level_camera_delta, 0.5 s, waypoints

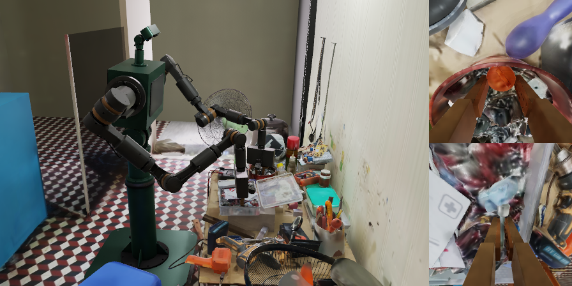R 112 810 1497, 5 100 -1, 2 -1 -100, 4. L 236 899 1976, -3 100 -6, -93 0 38, 27. Camera 939, 0 34 94, 100 0 0

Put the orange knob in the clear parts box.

R500500500500500500515 L501470501500500500491
